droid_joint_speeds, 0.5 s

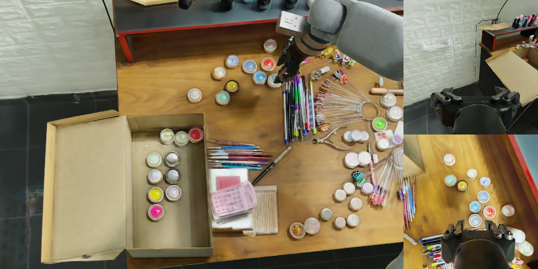R joints -141 -64 62 65 77 -21 -42, 603 -228 66, 10 22 -97, 92 -39 0, 49. L joints 135 -41 -113 -91 -39 22 75, 296 595 266, 72 -37 -59, -46 -89 -1, 102. Camera 94 63 1201, 32 -6 -95, -18 -98 0

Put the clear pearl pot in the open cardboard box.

[-0.07, 0.00, 0.00, -0.05, 0.01, 0.03, 0.02, 0.52, 0.00, 0.00, 0.00, 0.00, 0.00, 0.00, 0.00, 0.00]
